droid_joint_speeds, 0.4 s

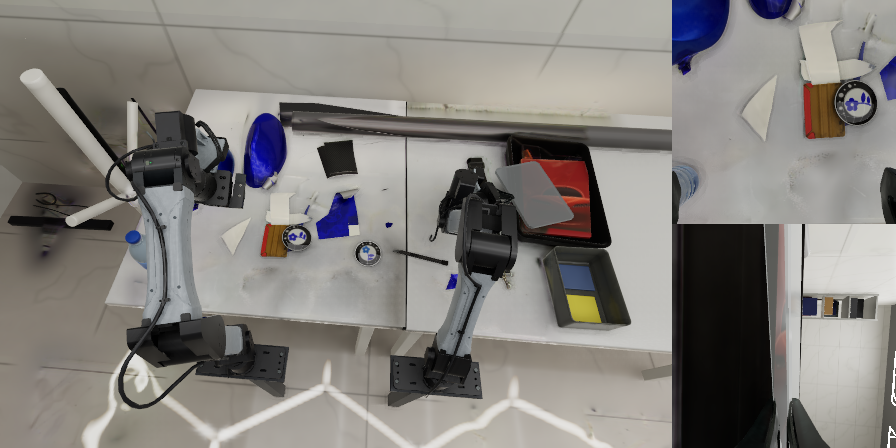R joints -7 126 63 43 62 -72, 463 -434 87, 34 -93 -16, 5 -15 99, 7. L joints 13 78 97 -83 5 12, 280 275 296, 45 1 -89, -1 -100 -1, 98. Camera -137 0 931, 50 3 -87, 8 -100 0

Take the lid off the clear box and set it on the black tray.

[0.00, 0.00, 0.00, 0.01, 0.00, 0.00, 1.00, 0.00, 0.00, 0.00, 0.00, 0.00, 0.00, 0.00]
